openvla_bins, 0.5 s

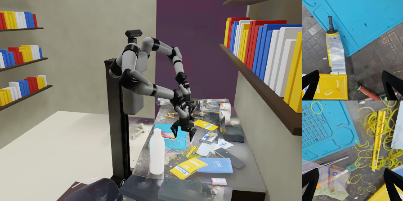R 183 214 1279, 0 94 34, 85 18 -50, 90. L 236 83 1568, -5 96 28, -70 -23 68, 89. Base. Camera 725, 0 -94 -34

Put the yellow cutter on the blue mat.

128 128 128 128 128 128 253 128 128 128 128 128 128 253 147 126 127
